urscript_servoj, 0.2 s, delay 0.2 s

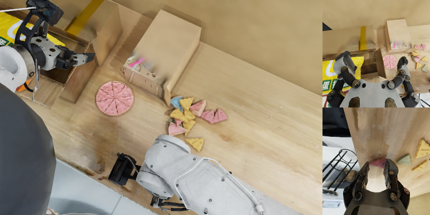R joints -8 -62 -22 -103 -28 -11 67, 298 -82 23, -1 0 -100, 100 10 -1, 43. L joints 88 -59 -82 -126 63 17 -56, 465 253 215, 82 -10 -56, -12 -99 0, 120. Camera 154 -152 965, 33 18 -93, 48 -88 0
servoj([-0.1382, -1.0791, -0.3872, -1.7896, -0.4828, -0.1881, 1.1755]) # right
rq_move(165) # right
servoj([1.5303, -1.0352, -1.4379, -2.2025, 1.1034, 0.2936, -0.9704]) # left
rq_move(0) # left

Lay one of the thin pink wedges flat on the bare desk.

servoj([-0.1411, -1.1120, -0.3976, -1.7737, -0.4856, -0.1748, 1.1925]) # right
rq_move(188) # right
